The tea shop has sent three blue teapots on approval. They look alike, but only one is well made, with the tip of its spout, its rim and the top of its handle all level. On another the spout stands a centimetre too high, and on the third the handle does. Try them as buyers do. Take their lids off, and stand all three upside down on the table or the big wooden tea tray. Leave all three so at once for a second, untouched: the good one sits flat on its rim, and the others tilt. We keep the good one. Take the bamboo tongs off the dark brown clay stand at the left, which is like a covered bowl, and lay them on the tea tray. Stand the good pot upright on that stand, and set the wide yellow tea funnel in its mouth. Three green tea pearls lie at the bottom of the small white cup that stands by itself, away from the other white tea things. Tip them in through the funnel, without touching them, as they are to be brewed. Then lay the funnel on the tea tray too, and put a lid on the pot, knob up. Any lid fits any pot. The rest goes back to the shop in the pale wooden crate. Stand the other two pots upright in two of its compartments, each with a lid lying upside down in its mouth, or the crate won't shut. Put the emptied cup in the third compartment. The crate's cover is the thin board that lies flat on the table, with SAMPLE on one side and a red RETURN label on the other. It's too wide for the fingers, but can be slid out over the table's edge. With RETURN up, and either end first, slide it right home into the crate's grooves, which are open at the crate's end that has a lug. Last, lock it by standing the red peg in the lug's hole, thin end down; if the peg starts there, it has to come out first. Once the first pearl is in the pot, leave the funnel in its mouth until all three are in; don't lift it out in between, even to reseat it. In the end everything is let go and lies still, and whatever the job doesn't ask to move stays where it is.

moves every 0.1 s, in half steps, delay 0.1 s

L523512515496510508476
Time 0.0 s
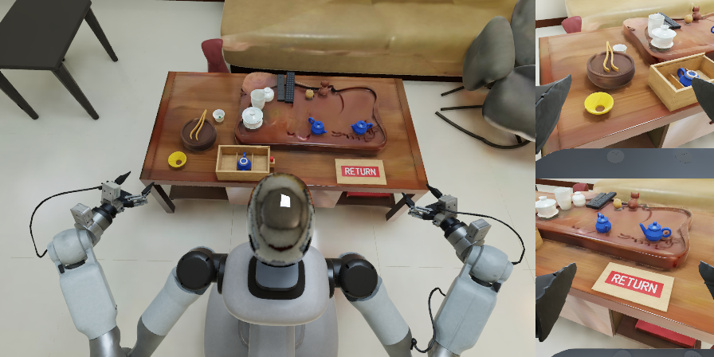C562 R622726359468530590594502534093e607741220 L394724369538530588592501460092e398736228

L543524530493522514476
L556530537491528516482e443428527
L552530538491526516494e443420531
L537524526493518512500
L537522526495518512500
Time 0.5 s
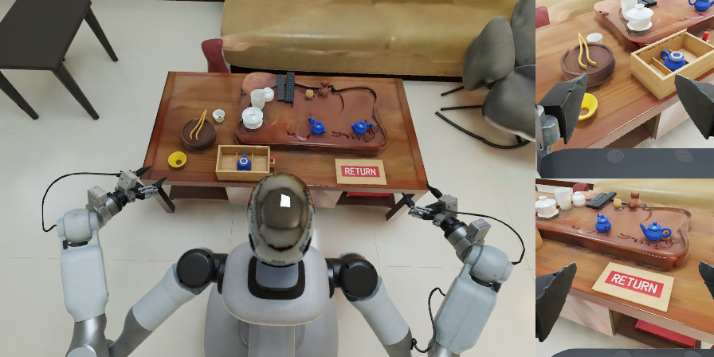C562 R622726359468530590594502534093e607741220 L405730377549540577582509443069e388726234

L546526532493522516500
L539522528493520512500e460452544
L537520528493520512500e460450550
L542526534493522516500
L539520526495520512500
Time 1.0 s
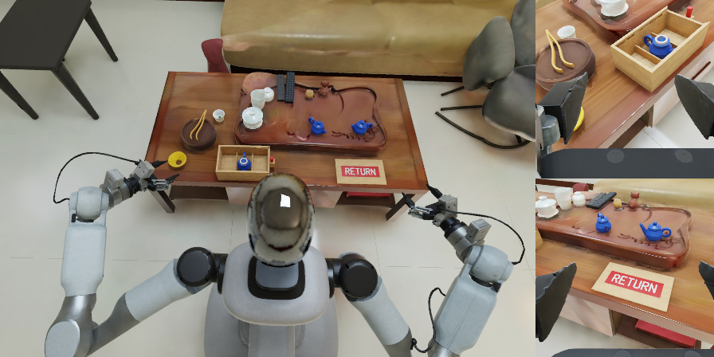C562 R622726359468530590594502534093e607741220 L416736384556551565568515429069e378717246

L537520526495520512500
L544524534493522516500
L539518528495518512500
L535520528495518512500
L542526534493524516500
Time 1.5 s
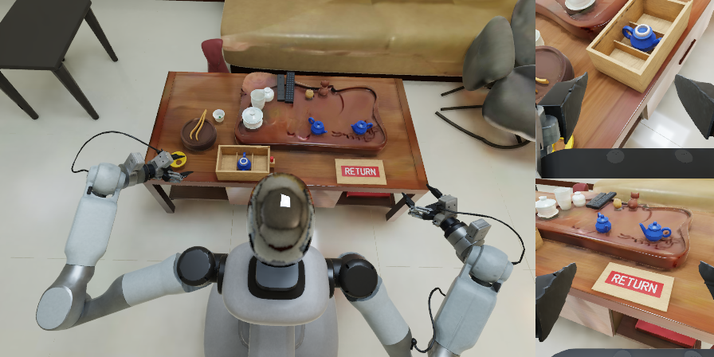C562 R622726359468530590594502534093e607741220 L428742392560563549550518416069e369712267

L539520528493520512500
L535520528493518512500
L542526534493522516500
L539520528495518512500
L535520528495518512500
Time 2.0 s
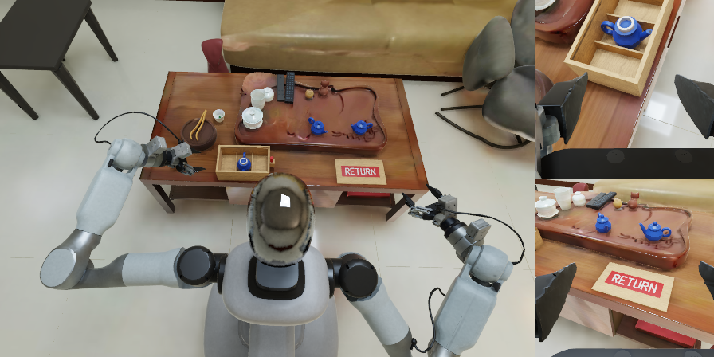C562 R622726359468530590594502534093e607741220 L439748399559573534531518407069e366710288

L542526534493522516500
L537520528493518512500
L535522528493518512500
L540532534493522514500
L539524528495518512500
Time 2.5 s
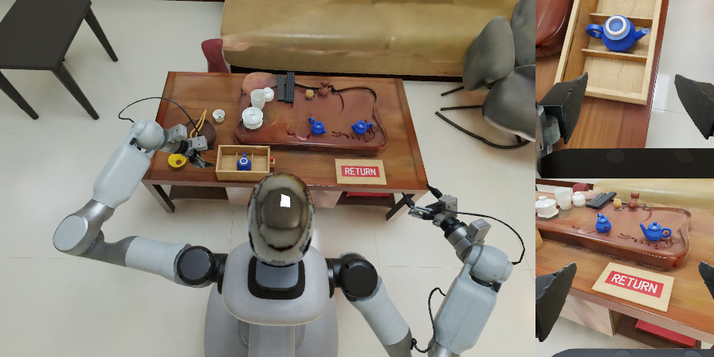C562 R622726359468530590594502534093e607741220 L449754406554582519511515402069e369708310

L533524528493518512500
L542530532491522516500
L535526528495518512500
L533526526494518510500
L531530527493518514500e545468570
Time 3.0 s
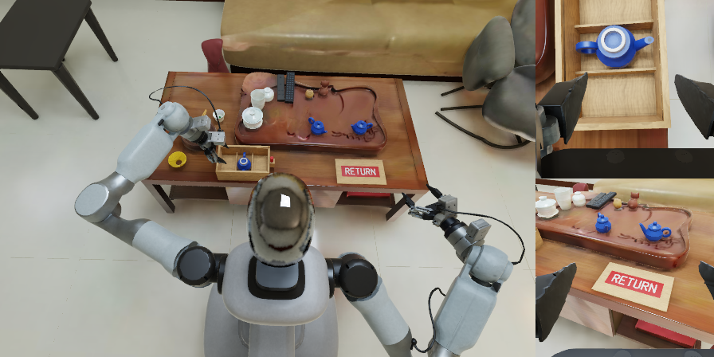C562 R622726359468530590594502534093e607741220 L460761413546589505491510401069e377706332

L535530524493518514500e549460568
L513514517498508508500
L509514512498506504500
L513516511496508506500
L516518509496510506500e532470533
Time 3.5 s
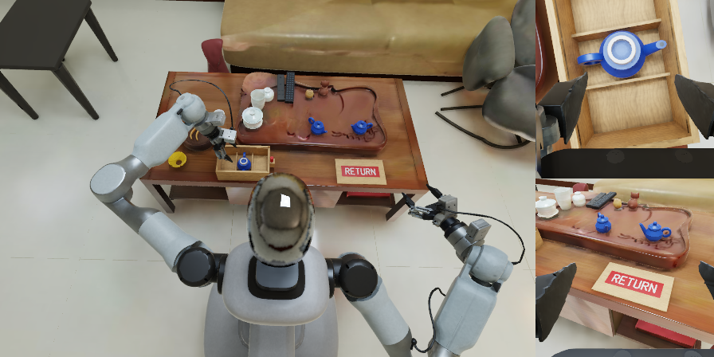C562 R622726359468530590594502534093e607741220 L466767417539592496479505402069e386701344

L510516508496508506500e525466523
L502512510498504506500
L506508508498504504500
L504508506
L504508504498504502500e516474509
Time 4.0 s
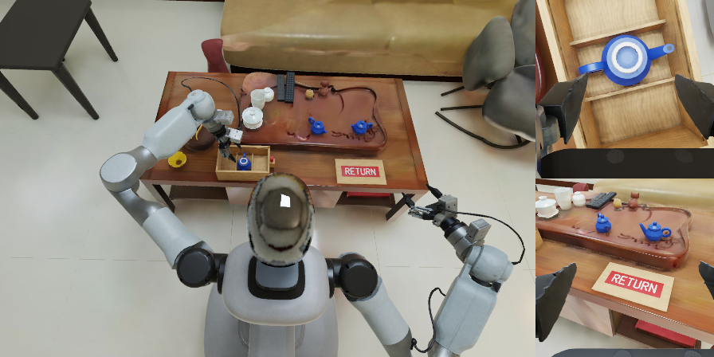C562 R622726359468530590594502534093e607741220 L470770419534594492473501404069e392696350

L502510504e518468509
L502506506500504504500
L500506504
hold
L496500502e504490502
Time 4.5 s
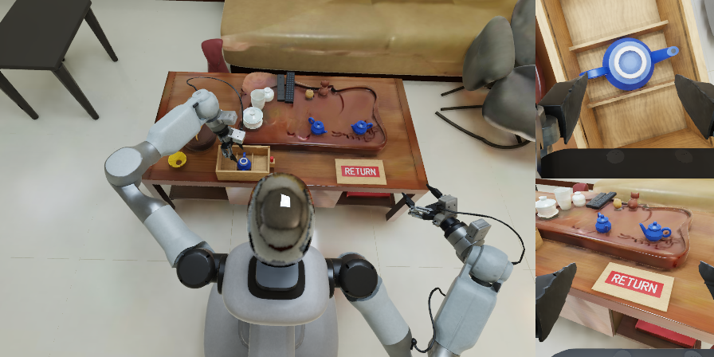C562 R622726359468530590594502534093e607741220 L471772419533594490470500405069e395692352

Le504490502
hold
hold
hold
L508516498
L514528495
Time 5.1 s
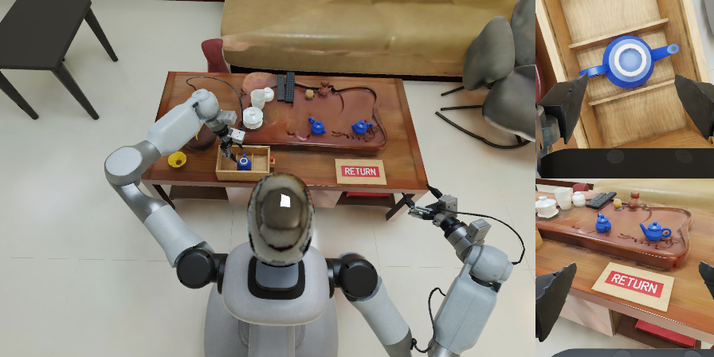C562 R622726359468530590594502534093e607741220 L471772420533594490470500405069e395691352

L513534487
L512528489e508490506
L508522494e510486506
L504518496
L504514496
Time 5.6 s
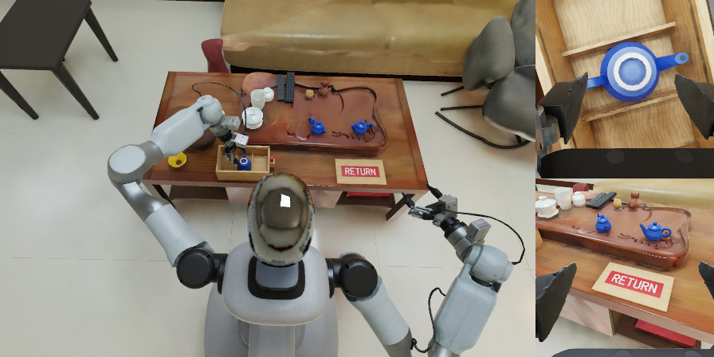C562 R622726359468530590594502534093e607741220 L474778419533594490470500404069e397691353

L506514494
L504512496
L504512496e508490504
L504512496e510488504
L502510496
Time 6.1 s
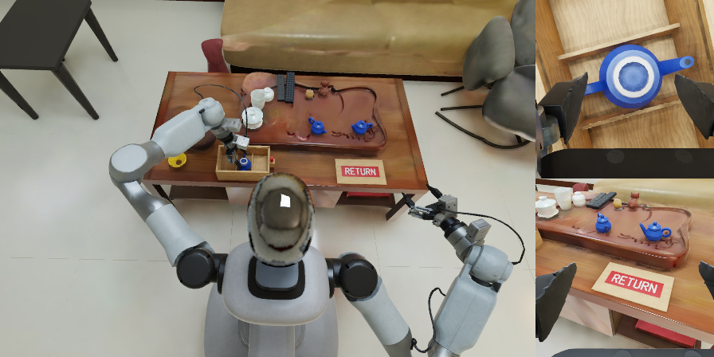C562 R622726359468530590594502534093e607741220 L475781418533594490470500404069e397690354

L502504496500500502494
L502502498500500502494
L500502498500500500488
L498502498500500500488
L498502498498500500488
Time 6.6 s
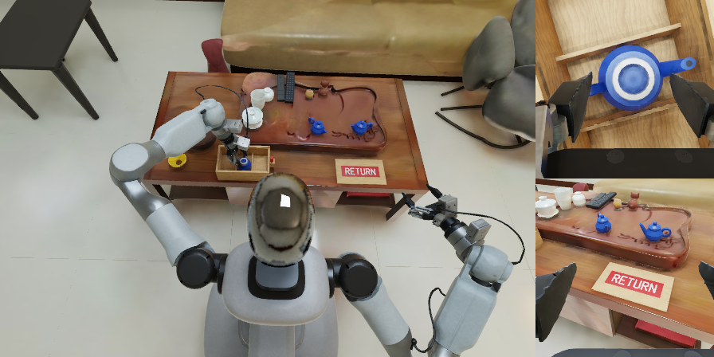C562 R622726359468530590594502534093e607741220 L475782418532594490471500404060e398690354

L500502498498500500488
L500502498500500500488
L500502498500500500488
L500502498500500500488
L500500498500500500490
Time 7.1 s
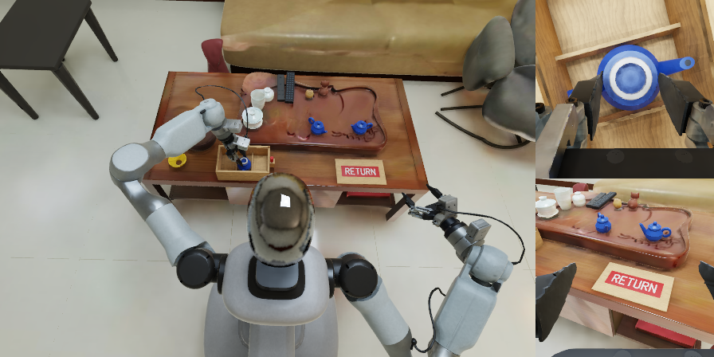C562 R622726359468530590594502534093e607741220 L475782418532594490470500404044e398690354

L500500498500500500494
L500502498500500500494
L500502498500500500494
L500500500500500500504
L500500500
L500500498
R497508526496498496460 L500494498
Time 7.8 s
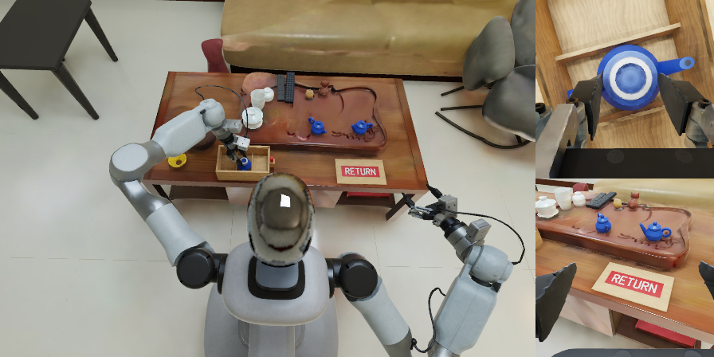C562 R622726359468530590594502534093e609739221 L475782418532594490470500404044e398689354

R495516554490494494460 L500486498
R491522568488490493460e572430531 L500472500
R495524568488492493474e570416533 L500464500
R497528564486494493486 L500460502
R495522566488492493494 L486454501504502506500e503462488
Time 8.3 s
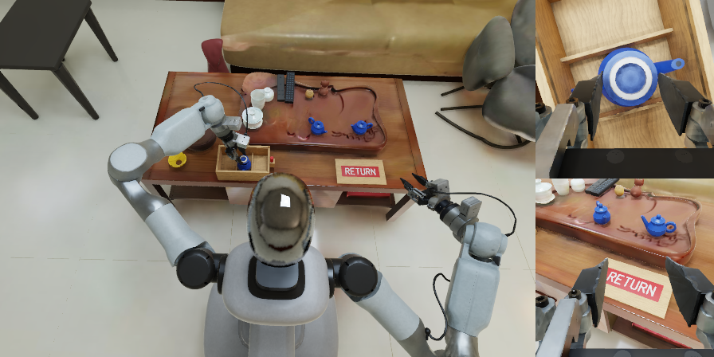C562 R620730373465539585592499538044e621729228 L475777418532594490470500405044e398687353

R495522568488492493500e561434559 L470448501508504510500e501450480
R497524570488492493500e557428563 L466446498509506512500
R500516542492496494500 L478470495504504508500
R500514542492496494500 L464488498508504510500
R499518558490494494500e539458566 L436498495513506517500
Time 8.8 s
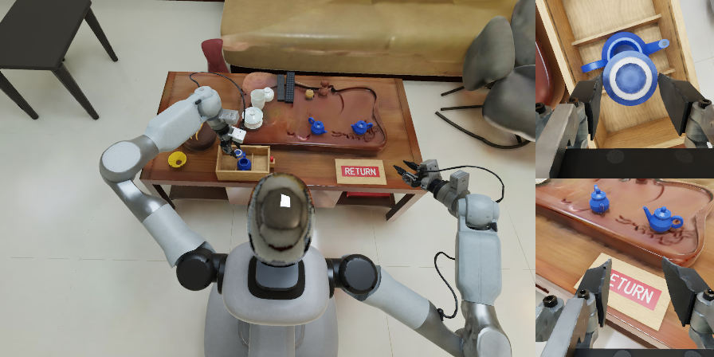C562 R619734388463549579590498544040e634717242 L468766418525597495467504406044e397678349

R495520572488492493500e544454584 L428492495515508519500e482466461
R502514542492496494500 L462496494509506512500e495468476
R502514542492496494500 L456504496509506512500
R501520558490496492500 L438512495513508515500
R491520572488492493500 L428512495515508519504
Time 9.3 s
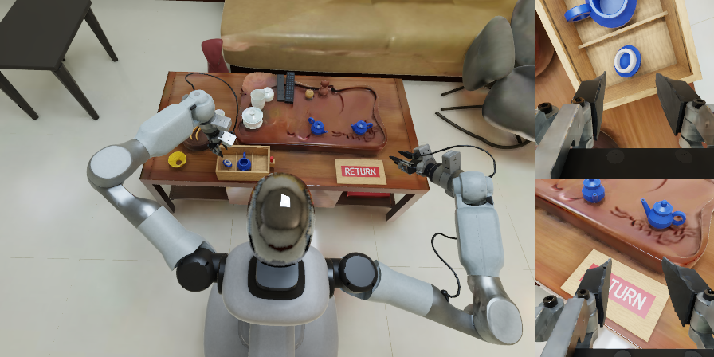C562 R618739401462558572587497549040e641711257 L453766418511599505461509408039e394673342

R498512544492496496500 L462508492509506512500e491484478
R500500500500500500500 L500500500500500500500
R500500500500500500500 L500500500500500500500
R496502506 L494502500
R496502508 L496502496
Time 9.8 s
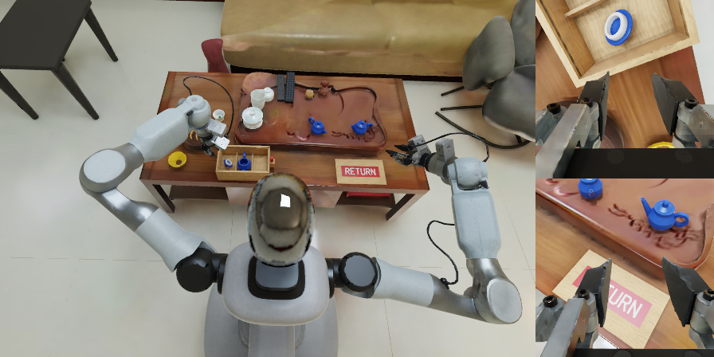C562 R617740408461561569586496552040e644710267 L446767418505599510458511410034e392671338

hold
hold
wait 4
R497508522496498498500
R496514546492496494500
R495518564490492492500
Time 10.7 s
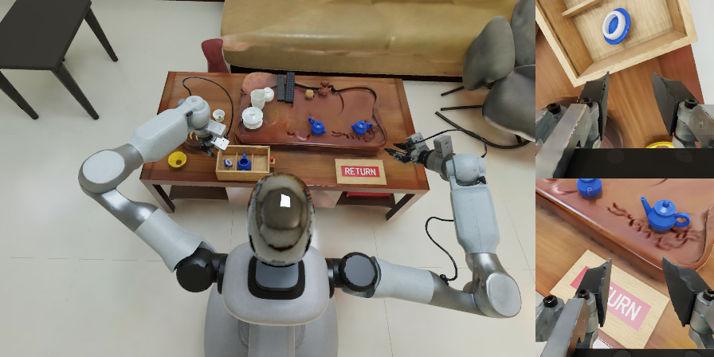C562 R617742411461564567585496553040e645709272 L446767418505599510458512410034e391671338

R499518570490492492500
R501514560490496494500
R499514560490496494500
R501516566490496492500
R499514566490496492500
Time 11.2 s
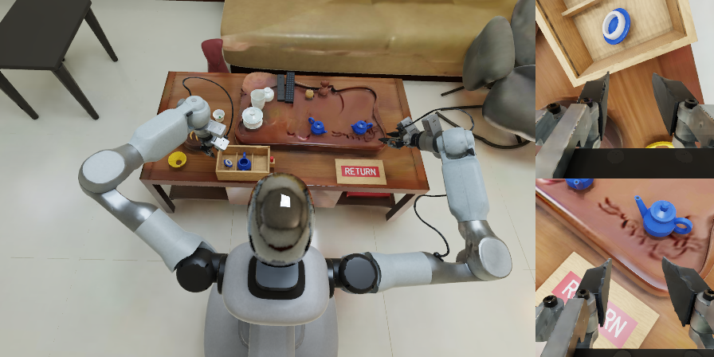C562 R615747427462572558581496558040e645707294 L446767418505599510458511410034e391671338

R501518564490496494500
R501522566490494492500
R501522564490494492500
R499524564490496492500
R501528562490496492500
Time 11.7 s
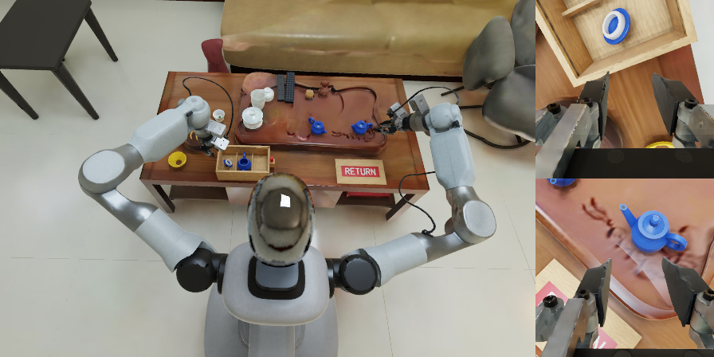C562 R614752443464580548577497563040e640701317 L446767418505599510458511410034e391671338

R499528554490494494500e456470580
R504518536494498496500e468472552
R509514528496500494500
R503514526496498496500
R495518522496498496500
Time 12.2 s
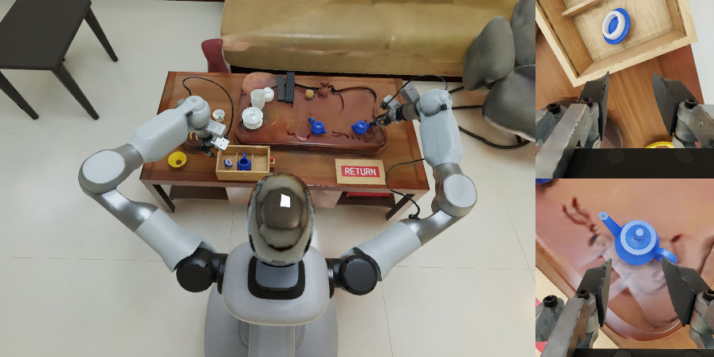C562 R613757454465584541575498567040e631696333 L446767418505599510458511410034e391671338

R501516518496500496500
R503514514
R501510512498498498500
R500510508e481484519
R500506510e483482517
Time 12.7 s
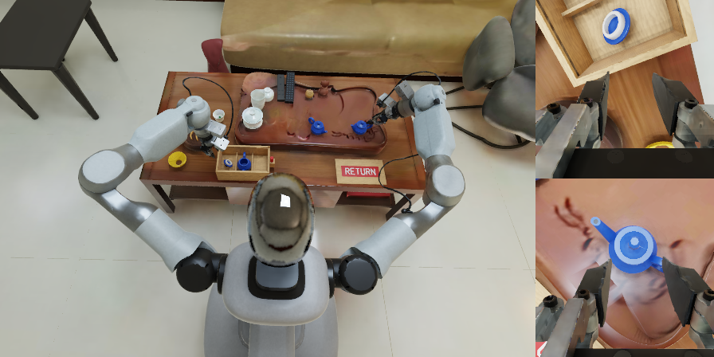C562 R612761457466586538574499568040e626696339 L446767418505599510458511410034e391671338

R506504508498500496500
R502502510
R498502510
R500506504
hold
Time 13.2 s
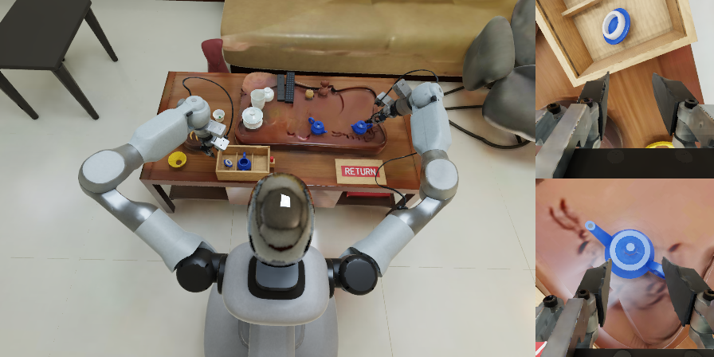C562 R612762459467587537574499568040e623694343 L446767418505599510458511410034e391671338

Re494492506
Re494492506
R502496502
R500494502
R500496502
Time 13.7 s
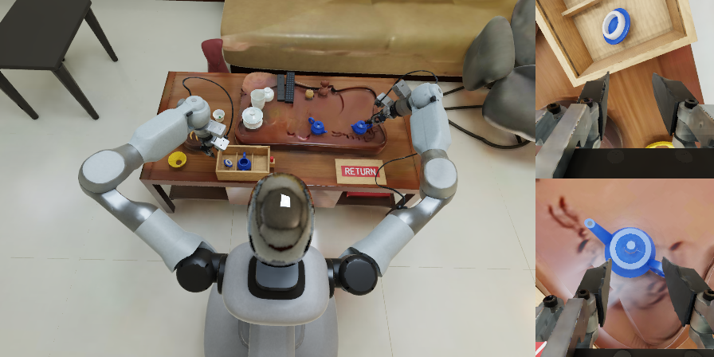C562 R612763459467587536574499568040e623693343 L446767418505599510458511410034e391671338

R500496502
R500496502
R500496502
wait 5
R494514504500498500500
R486526507
R484534505
R486528503
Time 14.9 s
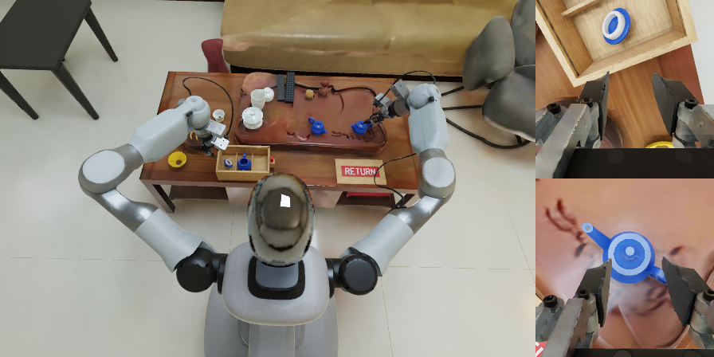C562 R611765461467587537573499568040e622694344 L446767418505599510458511410034e391671338

R488522503
R490518504
R492516504e490496510
R494514502e490494508
R502512500
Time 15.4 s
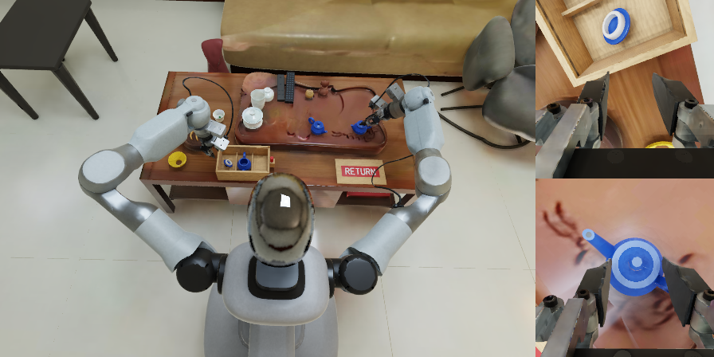C562 R608769462466587537573499569040e621695346 L446767418505599510458511410034e391671338

R498510502
R494510504
R496512502
R498508500498500500494
R500506498498500500494
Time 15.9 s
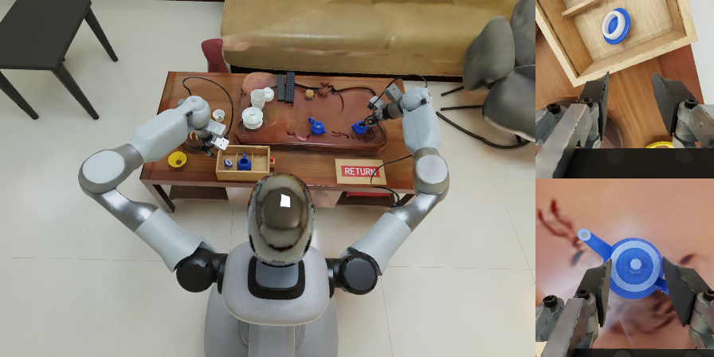C562 R608771463467587537573499569040e620695347 L446767418505599510458511410034e391671338

R500504498500500500488
R502506496500500500488
R500504496498500500488
R500504498498500500488
R500504498500500500488
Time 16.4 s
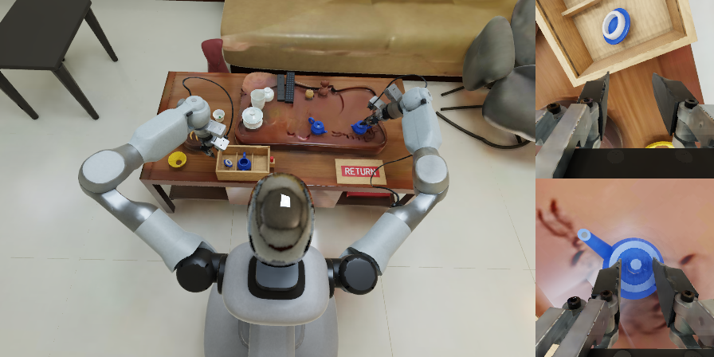C562 R607771463467587536573499569023e619695347 L446767418505599510458511410034e391671338

R502504496500500500489
R500504496498500500491
R500502498498500500493
R500504498500500500495
R502504498500500500495
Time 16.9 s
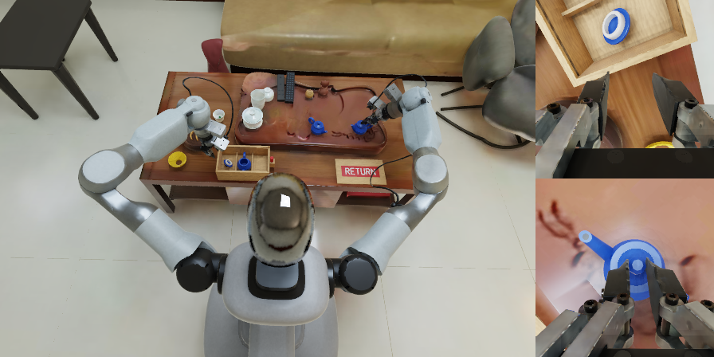C562 R607771463467587536573499569013e619695347 L446767418505599510458511410034e391671338

R502504496498500500504
hold
R500504498
R500504498
R502504498
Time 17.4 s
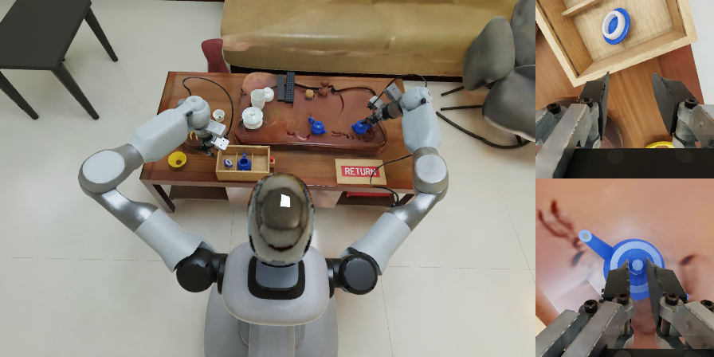C562 R607771463467587536573499569013e619695347 L446767418505599510458511410034e391671338

R502504498
R502506498
R502506498
R500504498
R500504498
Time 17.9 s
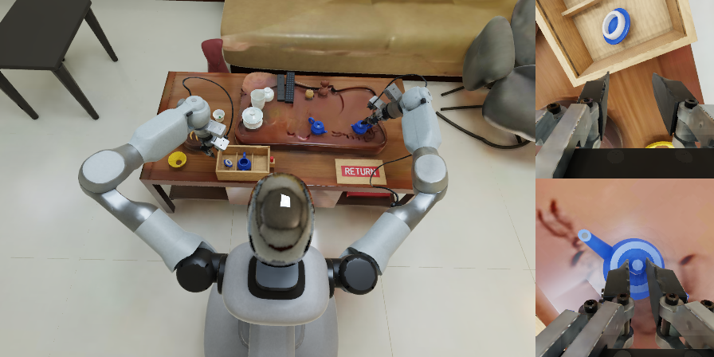C562 R607771463467587536573499569013e619695347 L446767418505599510458511410034e391671338

R500504498
R500504498
R500504498
R500496498
R500486498
R496466500
R492450504
R467458516
R445474525
R429482525
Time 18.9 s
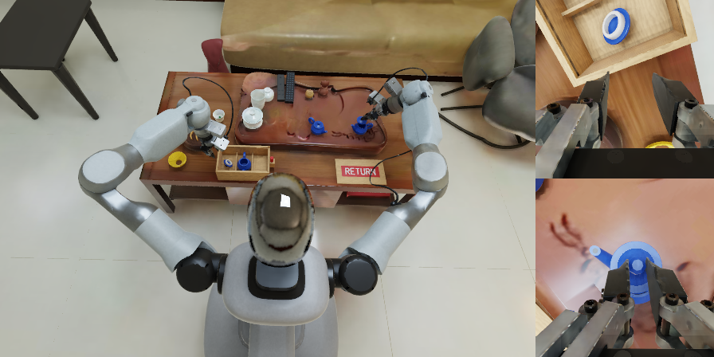C562 R604764464468588536573499568013e617692348 L446767418505599510458511410034e391671338

R431502525
R439524525e475498519
R441540519e475502521
R466530510
R480530505
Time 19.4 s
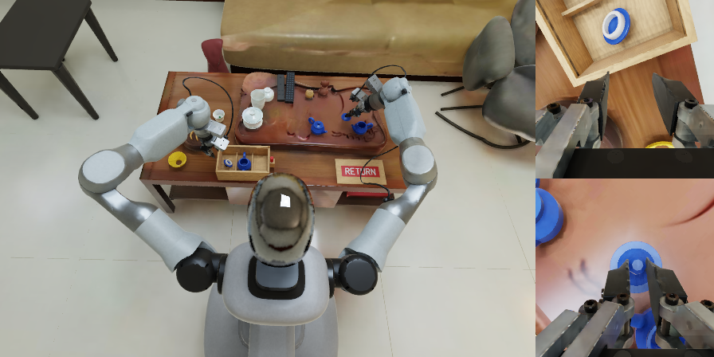C562 R588768470467587536573499569013e611692353 L446767418505599510458511410034e391671338

R488536507
R484538505
R484528505
R490516502e492494504
R492514502e492492504
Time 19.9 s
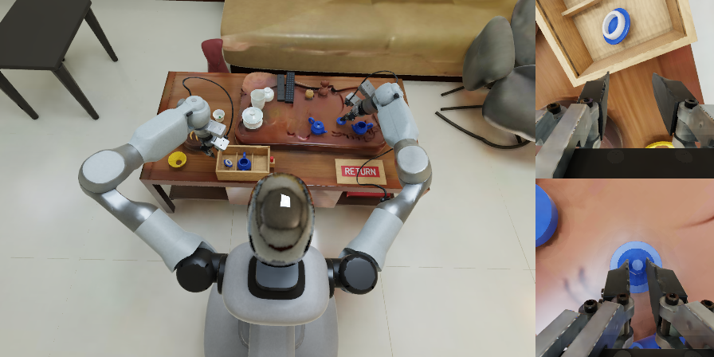C562 R585776471467587536573500568013e610695355 L446767418505599510458511410034e391671338

R502514502
R500512502
R500512500
R500510500
R498508500
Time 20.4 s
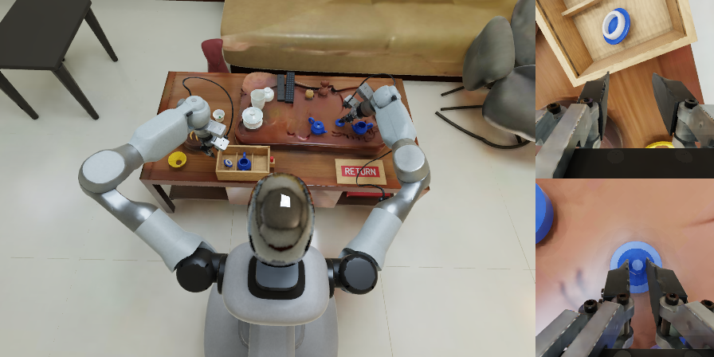C562 R585779471467588536573499569013e608695356 L446767418505599510458511410034e391671338

R498510500e494492502
R498510500e494490502
R502504502502500498514
R502500502502500500514
R500500498500500500511
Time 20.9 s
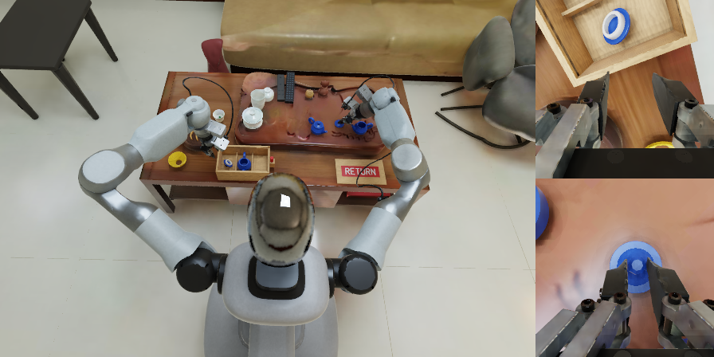C562 R585781471467587536573499569019e608694356 L446767418505599510458511410034e391671338

hold
hold
R502496502
R502496502
R502496500
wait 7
R508474494
R515450485
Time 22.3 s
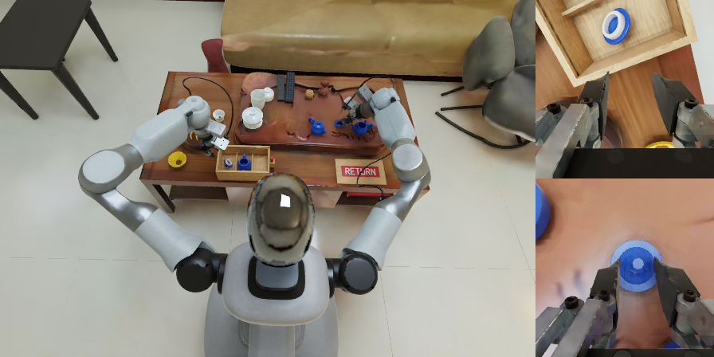C562 R585781471467587536573499568026e608694356 L446767418505599510458511410034e391671338

R517444485502490494500
R513458485499480488500
R510476490499474484540
R510482496501470480540
R512486495499470478540 L500500500500500500514
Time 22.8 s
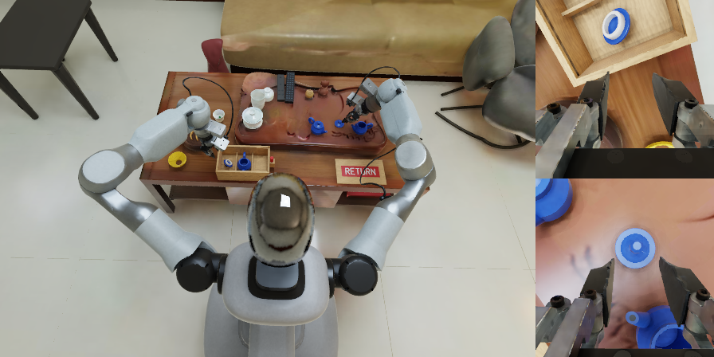C562 R588771467470590531562494579045e607687355 L446767418505599510458511410034e391671338

R512486497499470478531
R514486497501470478519 L500500500500500500496
R514488495501470478510 L500500500500500500489
R512488493499468480500 L500500500500500500490
R512488493499468480500
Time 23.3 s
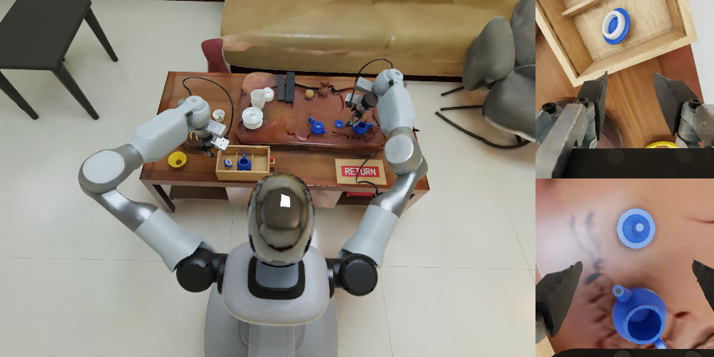C562 R592768465481596522532485594085e600684359 L446767418505599510458511410034e391671338

R516490495501470478500
R514490493499470478500
R508492492499468478500
R510494494499468478500
R512494491499468480500
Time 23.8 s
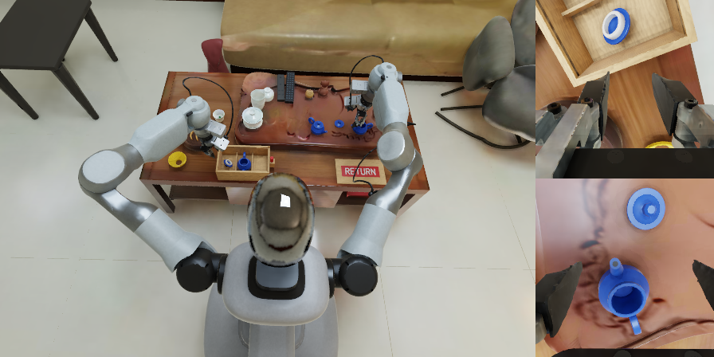C562 R596766463493598519504481598085e595682360 L446767418505599510458511410034e391671338

R510494490499468480500
R512494491499468478500e482472497
R510496492499468478500e480470497
R512500489497468478500
R513500487497468478500
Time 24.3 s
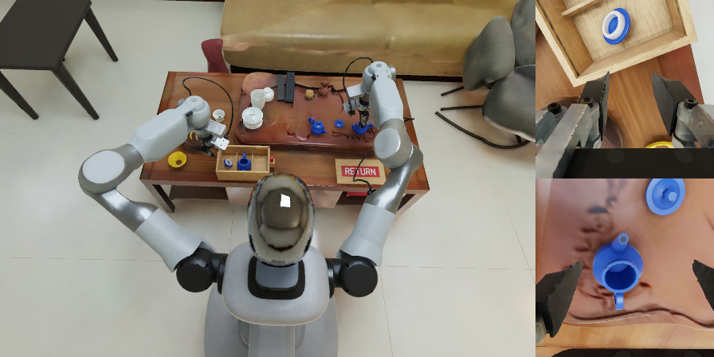C562 R600765461506598518473484595085e592676359 L446767418505599510458511410034e391671338

R512500491499468480500
R510502492499468480500
R506504492497482488500
R502504492497484488500
R506504496499480486500
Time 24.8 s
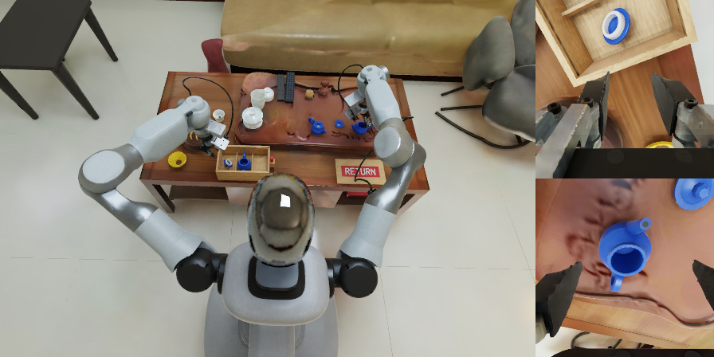C562 R603765460517596520450491586085e591671357 L446767418505599510458511410034e391671338

R504506496497480486500
R504506496497480488500
R504506498499480488500
R506506498499480488500
R502508496498486490500
